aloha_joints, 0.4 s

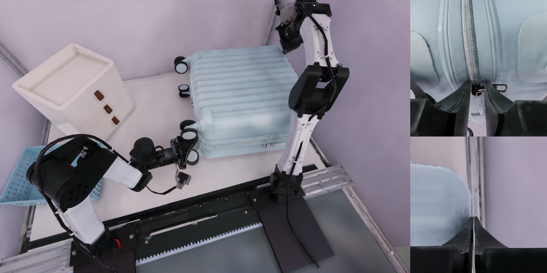R joints -22 124 134 -59 -1 -25, 494 -512 244, 63 -22 -74, -3 -96 26, 0. L joints -45 109 28 76 42 97, 239 -59 126, 5 -100 -7, 7 7 -99, 13. Camera -116 3 720, 51 -15 -85, -27 -96 0
[-0.782, 1.911, 0.489, 1.320, 0.728, 1.701, 0.15, -0.379, 2.165, 2.345, -1.022, -0.021, -0.437, 0.00]

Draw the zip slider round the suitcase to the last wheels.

[-0.639, 2.043, 0.725, 1.227, 0.829, 1.702, 0.09, -0.379, 2.165, 2.347, -1.022, -0.021, -0.437, 0.00]
